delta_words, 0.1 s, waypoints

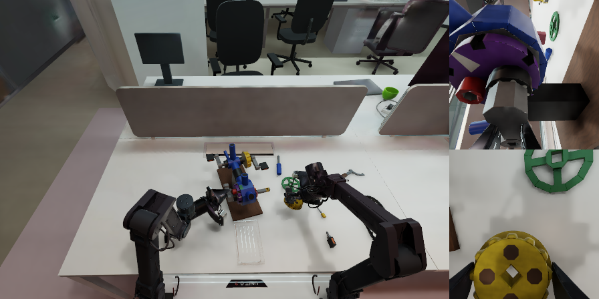R 291 805 449, -23 93 28, 97 22 7, 72. L 15 766 465, 84 5 53, -2 100 -5, 17. Camera 890, 0 74 67, 100 0 0

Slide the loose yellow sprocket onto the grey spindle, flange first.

R left 7 up 4 near 4 tipnear 7 cw 2 tipleft 8 close 41 L right 2 up 3 tipaway 1 cw 1 tipright 1 close 17
